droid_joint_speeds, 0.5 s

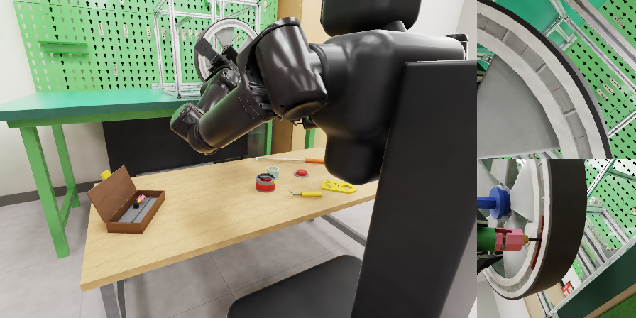R joints -77 -43 99 -87 163 16 41, 628 -54 50, 69 58 43, -6 64 -77, 22. L joints -54 20 -39 -91 86 -1 46, 711 88 132, 99 -11 2, -9 -69 72, 3. Camera -348 493 120, 85 -42 -33, -44 -90 0

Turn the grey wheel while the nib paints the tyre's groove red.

[0.00, 0.00, 0.00, 0.00, 0.00, 0.00, 0.00, 0.92, -0.06, 0.00, 0.00, -0.01, -0.02, -0.02, 0.04, 0.98]
